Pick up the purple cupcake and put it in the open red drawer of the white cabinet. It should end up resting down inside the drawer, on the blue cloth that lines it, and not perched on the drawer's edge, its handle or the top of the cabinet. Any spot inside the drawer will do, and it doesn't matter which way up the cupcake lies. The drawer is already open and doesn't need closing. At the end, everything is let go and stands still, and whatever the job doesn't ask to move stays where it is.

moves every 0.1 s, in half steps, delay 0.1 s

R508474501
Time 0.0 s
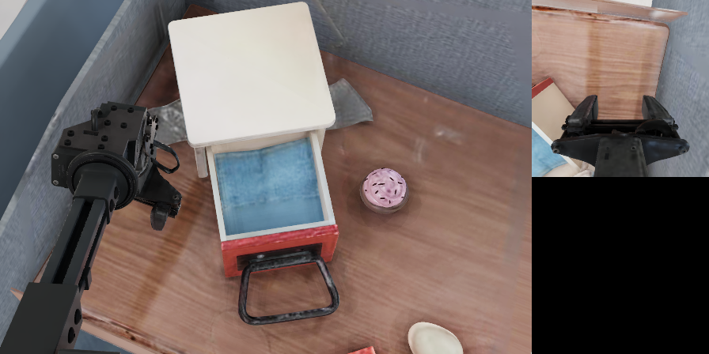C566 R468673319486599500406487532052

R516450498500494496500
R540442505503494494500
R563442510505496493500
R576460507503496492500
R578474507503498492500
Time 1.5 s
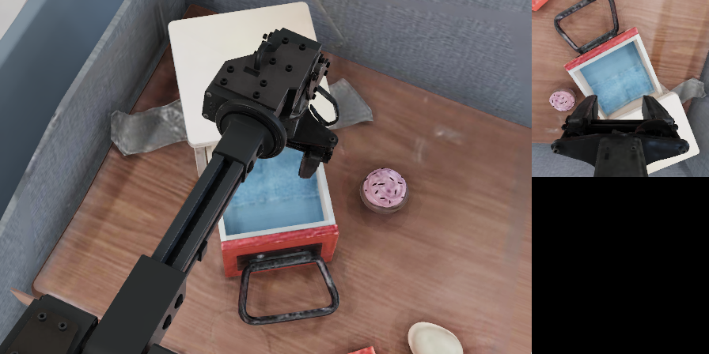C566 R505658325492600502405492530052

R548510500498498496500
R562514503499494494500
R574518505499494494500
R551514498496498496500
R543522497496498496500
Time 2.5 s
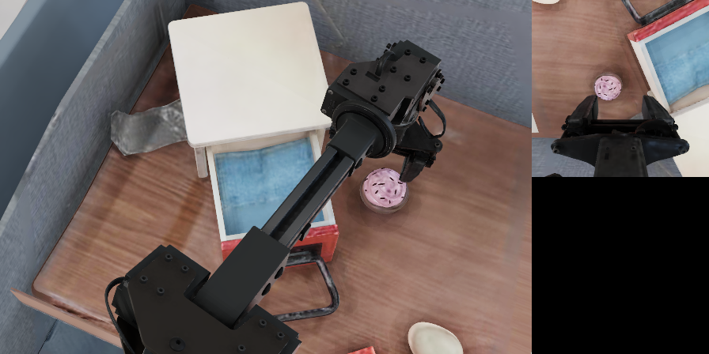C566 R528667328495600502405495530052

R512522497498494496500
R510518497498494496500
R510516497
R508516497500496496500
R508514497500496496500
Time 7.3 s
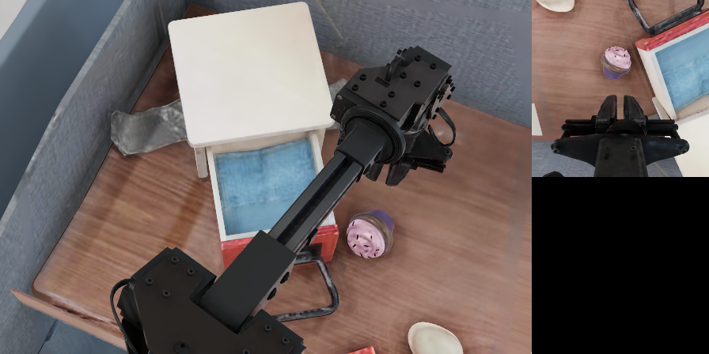C566 R529664325496600499404496527004

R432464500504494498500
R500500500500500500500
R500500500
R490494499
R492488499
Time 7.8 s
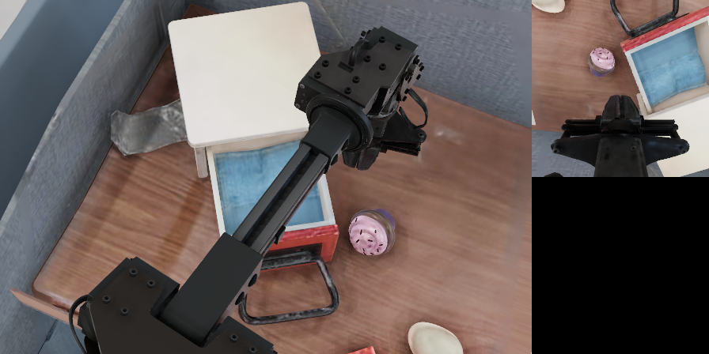C566 R523661326496600499403496525000

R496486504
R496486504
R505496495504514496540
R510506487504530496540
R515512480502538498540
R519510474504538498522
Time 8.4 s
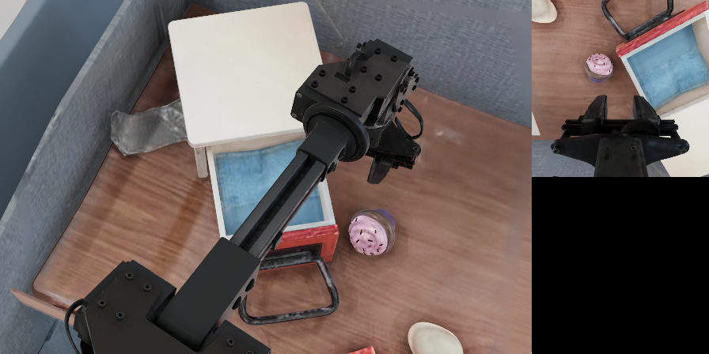C566 R522663324496600500407497536037

R523508473504538496509
R523506473504540498500
R516514480502538498500
R512516487502534498500
R505512493502522498500
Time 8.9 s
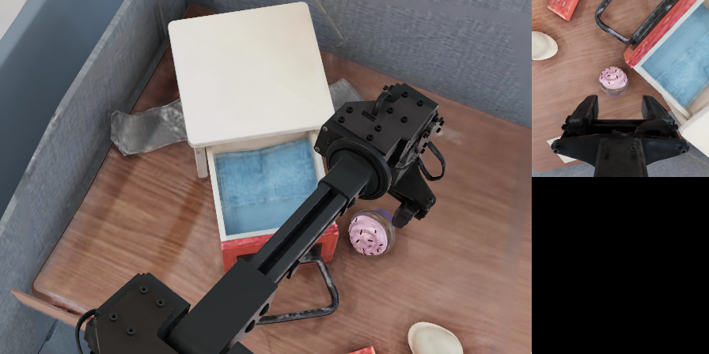C566 R527668319498600502424497565052

R502512496502516498500
R502512498502514498500
R502510498502512498500
R502510498502512498500
R502510498502514498500
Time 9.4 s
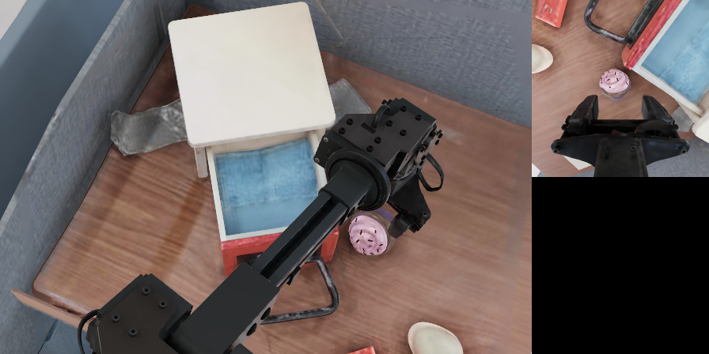C566 R528670319499600504433496574052

R502510498502514498500
R502506498500508500500
hold
hold
R502496498
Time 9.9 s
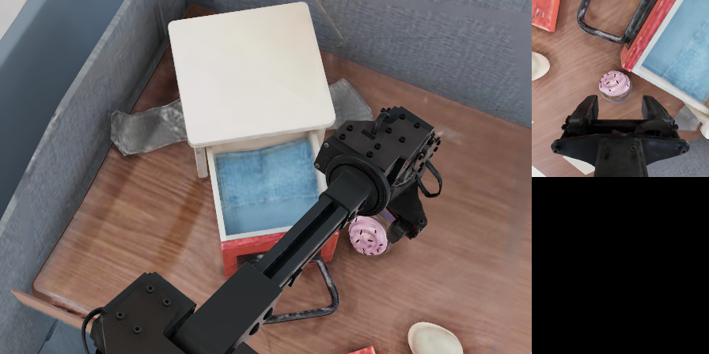C566 R528673319500600505437496578052

R502496498
R500494500
hold
hold
hold
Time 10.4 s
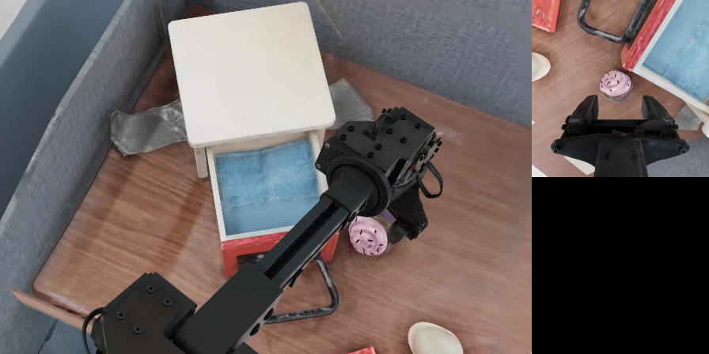C566 R528673319500600504438496579052

hold
R500512496
R499526492498502500500
R499536492
R499536494
R498528496
R498522498
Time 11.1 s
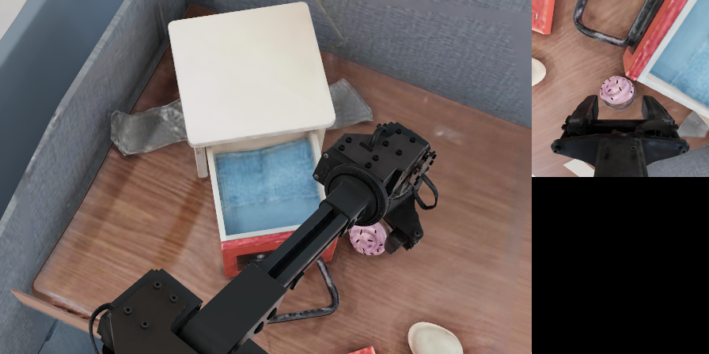C566 R528678318500600504439497579052

R500522498
R500524498
R500520498
R498518498
R498518498
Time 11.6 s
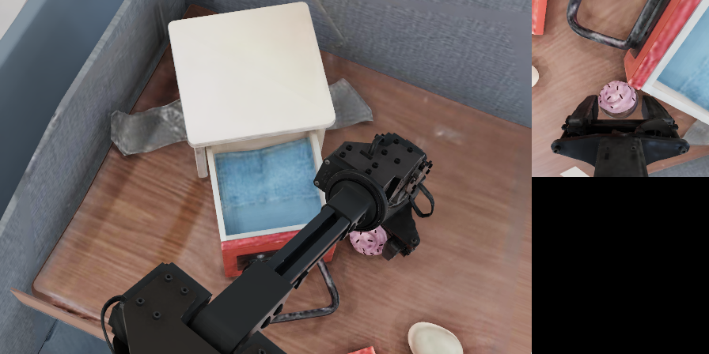C566 R528682318501600504439497579052

R500518498
R500514498
R500508498500500502460
R498504498500500502460
R500504500500500500460
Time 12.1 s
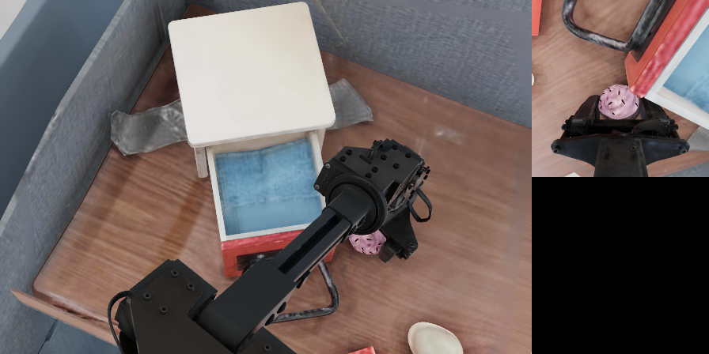C566 R528684318500600504439497579047

R500504500500498500460
R500504500500500500460
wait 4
R500466500500498500490
R498434498500496500490
R498410498500480500490
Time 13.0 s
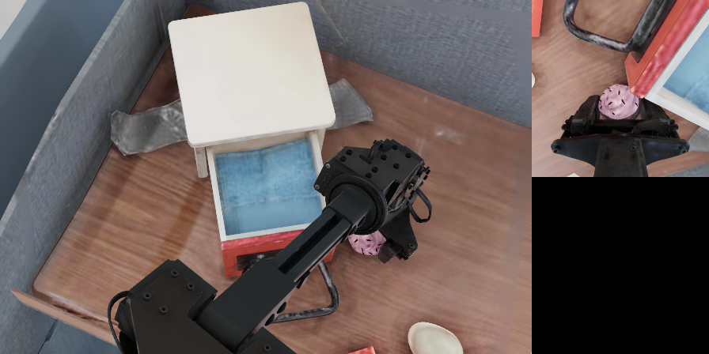C566 R528684317499600502439498579047

R500400502502466498490
R493400507504462498490
R483410508502464498490
R468430512502468498490
R458448513502472498490
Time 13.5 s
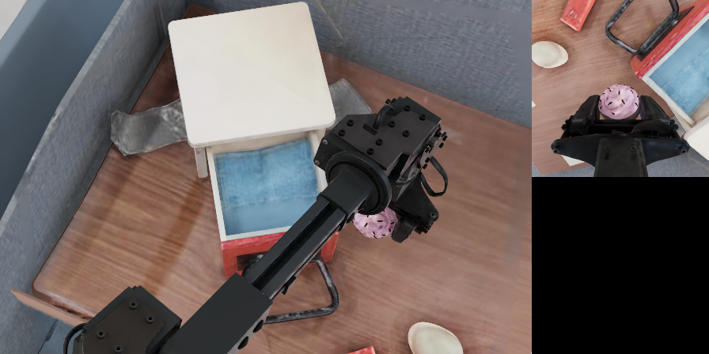C566 R527665315498600500421498561047

R435468521500468500490
R423480523500464500490
R440488517500472500490
R442506515500472500490
R440516515500468500490
